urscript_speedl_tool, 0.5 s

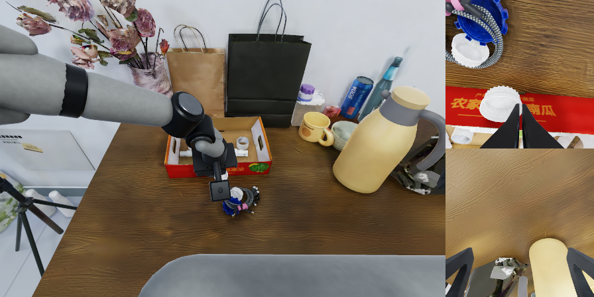R 400 290 187, 0 100 0, -86 0 50, 89. L -19 470 366, -2 98 19, -99 1 -17, 2. Base. Camera 554, 1 71 70, 100 -1 0

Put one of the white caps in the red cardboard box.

speedl(in_tool([0.000, 0.000, 0.000, 0.00, 0.00, 0.00]), a=5) # right
rq_move(2) # right
speedl(in_tool([-0.191, -0.037, -0.049, 0.03, -0.11, -0.35]), a=5) # left
rq_move(255) # left
set_base([0.000, 0.000, 0.000])
